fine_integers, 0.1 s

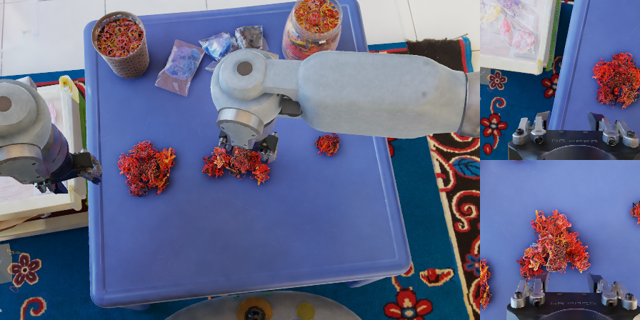R 399 -18 92, 0 0 -100, -37 -93 0, 51. L 369 270 123, 0 0 -100, 19 -98 0, 52. Camera 117 26 994, 29 -3 -96, -11 -99 0
39889,-1826,9213,30808,-5922,44,5116,36882,27018,12336,31279,2919,-58,5194

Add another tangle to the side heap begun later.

42092,1504,8255,29259,-11230,71,5214,36871,27017,12326,31281,2939,-51,5198
